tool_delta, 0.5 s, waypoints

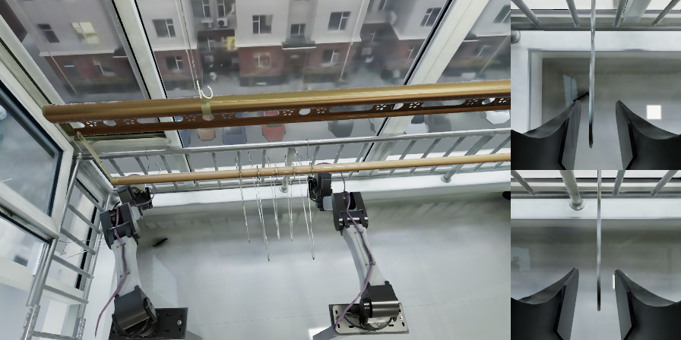R 281 1265 716, -5 62 79, 100 0 7, 39. L -521 1270 661, -6 62 79, 100 0 8, 38. Camera 961, 0 84 55, 100 0 0

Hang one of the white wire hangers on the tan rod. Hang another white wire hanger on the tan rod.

R500501500500500500499 L494498499499498499501
